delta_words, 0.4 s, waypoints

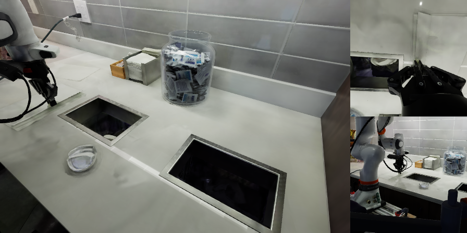R -465 364 553, 0 100 0, -88 0 47, 9. Camera 399, 1 61 79, 100 -2 0

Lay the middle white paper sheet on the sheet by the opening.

R right 6 down 9 near 2 ccw 1 close 6
